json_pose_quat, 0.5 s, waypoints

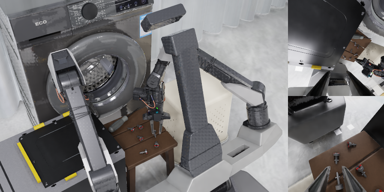R 246 -53 311, -31 19 -93, 54 84 0, 21. L 301 211 501, -33 -36 -87, 42 -88 21, 28. Camera -581 575 1467, 61 -42 -67, -56 -83 0
{"right": {"position": [0.246, -0.053, 0.311], "rotation": [0.181, -0.274, -0.943, -0.051], "gripper": 0.021}, "left": {"position": [0.301, 0.211, 0.501], "rotation": [0.149, 0.949, 0.190, -0.204], "gripper": 0.028}}

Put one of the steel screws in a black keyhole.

{"right": {"position": [0.237, -0.047, 0.287], "rotation": [0.184, -0.276, -0.942, -0.051], "gripper": 0.020}, "left": {"position": [0.297, 0.199, 0.527], "rotation": [0.131, 0.852, 0.421, -0.283]}}
